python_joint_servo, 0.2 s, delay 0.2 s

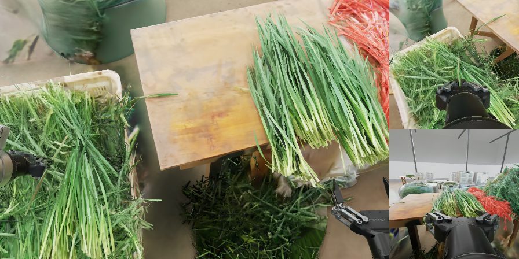R joints -97 78 34 129 11 -13 -3, 424 -209 116, 96 15 -23, 15 -99 0, 104. L joints -9 3 64 -100 -79 36 5, 414 489 17, 41 -9 -91, -24 -97 -2, 8. Camera 171 106 820, 42 5 -91, 12 -99 0
right.servo_j([-1.684, 1.359, 0.586, 2.258, 0.188, -0.233, -0.050])
right.gripper.move(0.104)
left.servo_j([-0.150, 0.060, 1.121, -1.752, -1.387, 0.624, 0.084])
left.gripper.move(0.008)

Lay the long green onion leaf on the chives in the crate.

left.servo_j([-0.035, 0.061, 1.298, -1.696, -1.630, 0.316, -0.114])
left.gripper.move(0.005)
